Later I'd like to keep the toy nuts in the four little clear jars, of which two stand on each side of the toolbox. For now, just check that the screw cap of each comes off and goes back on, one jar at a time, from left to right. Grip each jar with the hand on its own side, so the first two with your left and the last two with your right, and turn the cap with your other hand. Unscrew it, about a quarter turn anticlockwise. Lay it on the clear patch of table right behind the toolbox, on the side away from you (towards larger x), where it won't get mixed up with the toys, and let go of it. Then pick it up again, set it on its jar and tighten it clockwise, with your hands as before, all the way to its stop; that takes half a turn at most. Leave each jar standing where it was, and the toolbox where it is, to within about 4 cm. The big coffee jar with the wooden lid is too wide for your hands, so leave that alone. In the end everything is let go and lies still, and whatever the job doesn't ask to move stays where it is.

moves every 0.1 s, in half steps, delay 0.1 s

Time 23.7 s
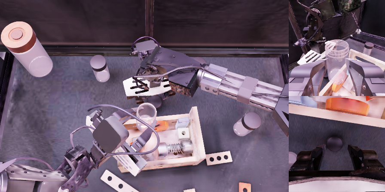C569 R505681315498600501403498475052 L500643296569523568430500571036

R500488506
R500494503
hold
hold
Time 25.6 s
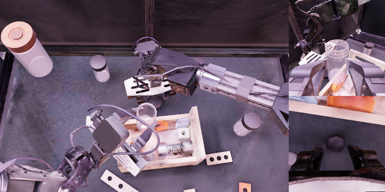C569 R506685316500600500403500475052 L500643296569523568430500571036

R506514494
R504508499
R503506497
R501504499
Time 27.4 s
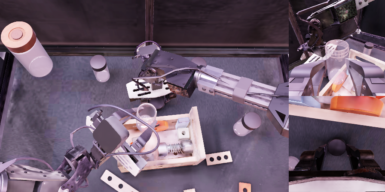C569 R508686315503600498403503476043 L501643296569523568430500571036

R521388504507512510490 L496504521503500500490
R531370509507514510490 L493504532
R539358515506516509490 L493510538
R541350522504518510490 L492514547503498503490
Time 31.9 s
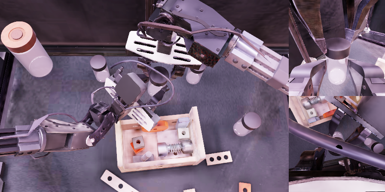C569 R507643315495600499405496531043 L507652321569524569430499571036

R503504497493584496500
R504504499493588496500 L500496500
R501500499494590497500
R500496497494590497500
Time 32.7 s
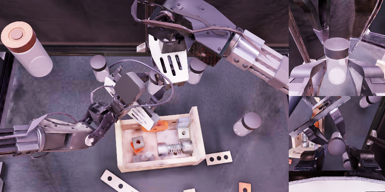C569 R505642315495600499484501599043 L508650321569523569430499571036

R501480501499522499500 L499512499
R499482501500506500500 L499512499
R499488501 L499516499
R499492501 L497522500
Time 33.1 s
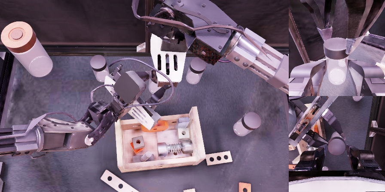C569 R506640315496600499499501600043 L508648321569521569430499571036

R499494501 L497520497
R499492501 L497518497
R499490501 L497516497
R499492501 L497516497
R499492501 L497514500
R499494501 L499514499
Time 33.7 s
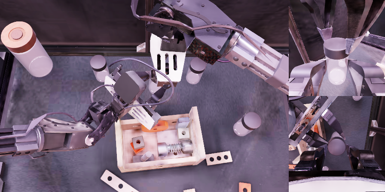C569 R506640315497600498500502600043 L508648321569521569429499571036

R499494501 L497518500
R499496501 L497516500
R499496501 L496518499
L496520499
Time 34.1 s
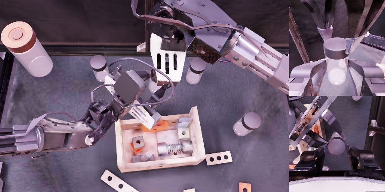C569 R506639315497600499501501600043 L508648321569521569429500571036

L496520499
L497518497
R500498500499500501514 L496518499
R499498499499500501510 L497518497
R501500499499500499507 L497514497
R504504501 L501490496
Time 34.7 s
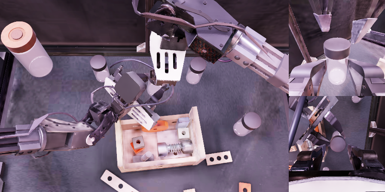C569 R505638315494600498501502600051 L507652322568525569429500570036

R504506501 L506488494
R504510501 L504488496
R501504504500504497500 L504488496
R500498503499510499500 L504490496
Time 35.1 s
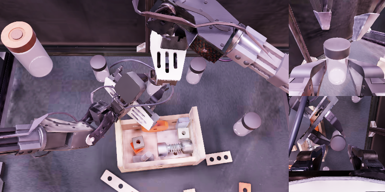C569 R505638315495600499502502600052 L507652322568525569429499570036

R500488503499512499500 L503490497
R500482503499514499500 L501492499
R501484501497508497500 L501494499
R503488500 L503494497
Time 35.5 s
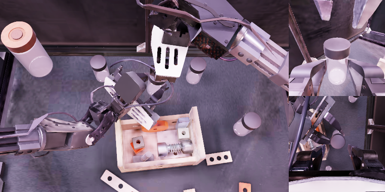C569 R505632315494600499509501600052 L507651322568524569429499571036

L480494497499498499490
R500508503 L462492493497494497490
R500514503 L436488492496488496490
R499518504 L421494491494486497490
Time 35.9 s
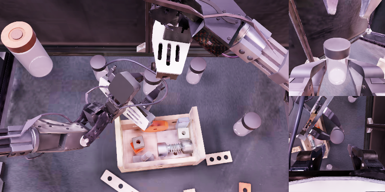C569 R506631315495600499509502600052 L501649321566524571427500568036

R500512503 L401494485494482497490
R500506503 L387496485493478496490
R501504501 L376508482494476497490
L372520480496476499490
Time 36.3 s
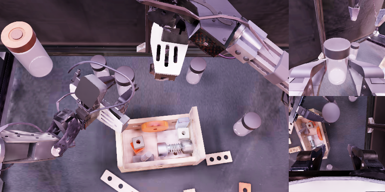C569 R505632315496600498509502600052 L482647318558523578419505559036

L370542476499474501490
L372554475500474500490
L372568472503474503490
L372574472503472506490
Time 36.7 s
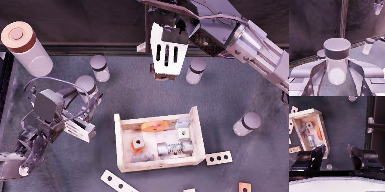C569 R505632315496600498509502600052 L459653314546522586411507545036

L379576473501474507490
L386574475503476509490
L397570481501478510490
L404566482503482511490
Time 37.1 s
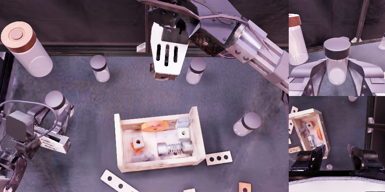C569 R505632315495600498509502600052 L443662309534520592406507533036

L417560486503484511490
L425554489503486511490
L438546491501488513490
L446542494501488513490
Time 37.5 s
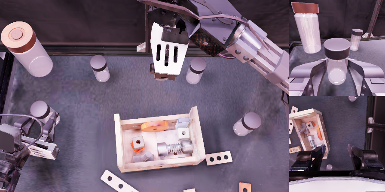C569 R505632315495600498509502600052 L431670306526520595403507525036

L460534497501492510490
L470532501501494510490
L477526503501496510490
L480522503500498508490
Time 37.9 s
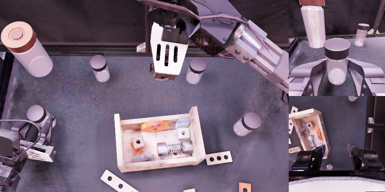C569 R505632315495600498509502600052 L428675305523520595403505522036

L482516501501498507490
L482512501501498507490
L483508503501496507490
L484508501500496508490
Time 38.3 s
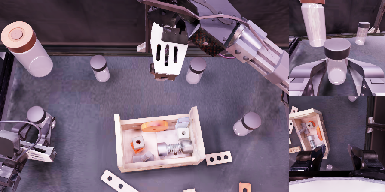C569 R505632315496600498509502600052 L427676305523520595403505522036

L484508501500498508490
L487508501500498506490
L487508501500498506490
L489508500
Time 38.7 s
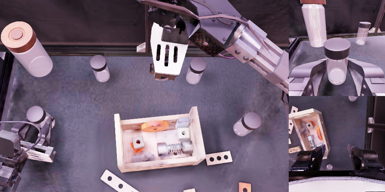C569 R505632315496600498509502600052 L427676305522519596403504522036

L492506500
L493506501
L493506501
L494506500
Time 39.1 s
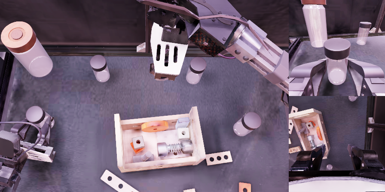C569 R505632315496600498509502600052 L427676305522519596402504521036

L496506499
L494506500
L494506500
L494506500
L494506500
L494506500
L494506500
L494506500497500503518
L494506500497500503518
L494506500497500503516
L496496501
L497496503
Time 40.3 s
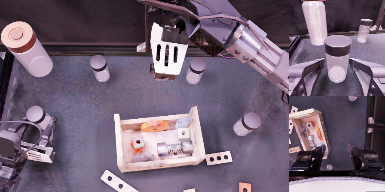C569 R505632315496600498509502600052 L426677305522521595402503521052

L499496501
hold
L497492489
L495488477
L492482455
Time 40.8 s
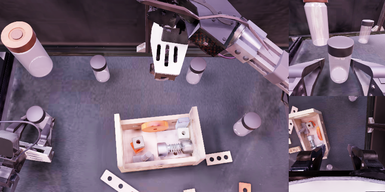C569 R505632315496600498509502600052 L425676304520520596402503520052

L491480439
R500500500500498500500 L512484432
R499502499500496500500 L530488437499504499500
R499502499501494499500 L554494450496506496500
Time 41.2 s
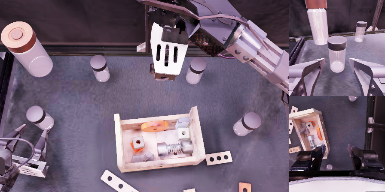C569 R505632315496600498509502600052 L426673294522520595403501522052

R500502500501492499500 L570496460496506496500
R500502500500490500500 L582496484497506494500
R499502501500490500500 L591492501499508496500
R497502500501490501500 L601488538499510496500
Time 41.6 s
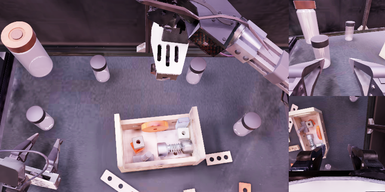C569 R506632315496600498504502600052 L437672290526521594403501526052

R499504499501488499500 L614486565499512496500
R499502499501488499500 L614486587500514494500
R499502499501488499500 L612484597500516494500
R497502500501488501500 L592488597499518496500
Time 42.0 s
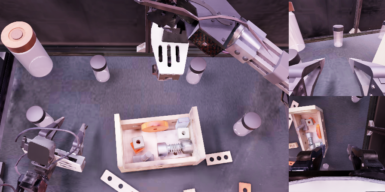C569 R506633315496600498499502600052 L452671302531522593405501531052

R497500500501490501500 L574492596499518496500
R497500500501490501500 L547496591501516496500
R499498499501492501500 L530498588503512497500
R499498499500492500500 L516500574503508497500
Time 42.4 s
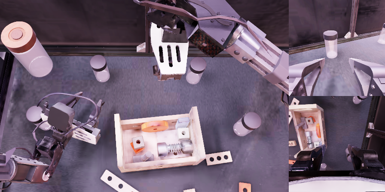C569 R506633316496600499493501600052 L460671319538523590408501539052

R499496499500494500500 L508500562501506496500
R499496499501494501500 L505500545501506496500
R497496500 L504496538503504494500
R496498499 L511494523503504494500
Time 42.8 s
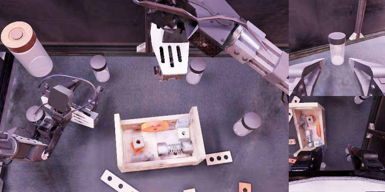C569 R506633316496600499490501599052 L458673330540523589409500541052

L513492513503502494500
L517488506503502494500
L517488506503502494500
R500496497 L517488506
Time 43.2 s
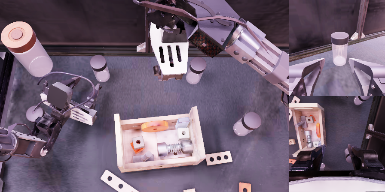C569 R506633316496600499489501599052 L458674331541523588409500542052

R500496497 L515488507
R499496499 L513490504
R499496499 L507494504
R499496499 L504496501
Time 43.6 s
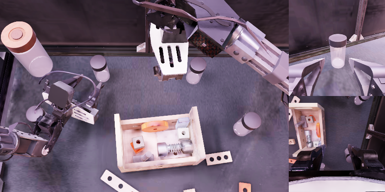C569 R506634316496600498489501599052 L460672331542521588410501543052

R500496497
R500494497
hold
hold
